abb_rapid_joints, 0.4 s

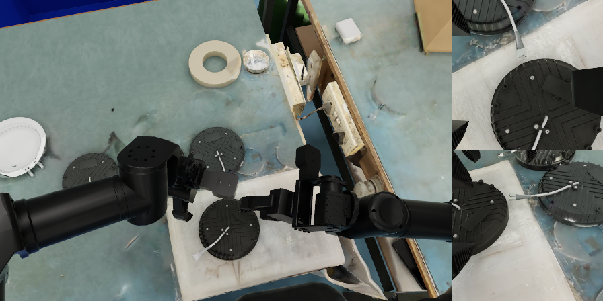R joints 144 -120 -133 -149 -155 -7 -68, 308 -44 66, 24 54 -81, -32 -74 -59, 62. L joints 61 144 60 -121 40 40 -54, 380 79 33, -6 -11 -99, -87 49 0, 94. Camera 155 54 889, 36 -9 -93, -23 -97 0
T_ROB_R: MoveAbsJ [143.7,-119.8,-132.6,-149.1,-155.0,-7.4,-67.9], vmax, fine, tool0;
T_ROB_R: g_MoveTo 62.2;
T_ROB_L: MoveAbsJ [60.6,144.1,60.2,-121.1,40.3,40.1,-53.8], vmax, fine, tool0;
T_ROB_L: g_MoveTo 94.4;

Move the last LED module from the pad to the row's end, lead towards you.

T_ROB_R: MoveAbsJ [145.1,-118.6,-131.9,-152.9,-154.1,-8.7,-68.0], vmax, fine, tool0;
T_ROB_R: g_MoveTo 61.2;
T_ROB_L: MoveAbsJ [59.7,143.2,59.8,-124.3,39.4,39.3,-53.8], vmax, fine, tool0;
